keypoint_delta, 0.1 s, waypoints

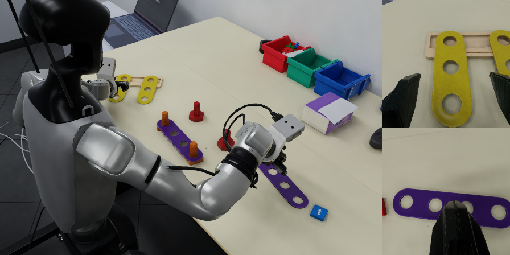R 218 626 657, 54 73 41, 53 8 -85, 0. L -244 658 1037, 10 44 89, 99 1 -11, 71. Camera 708, 0 63 78, 100 0 0

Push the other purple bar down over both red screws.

R500500499499500502500500502 L498500500503499500494497501
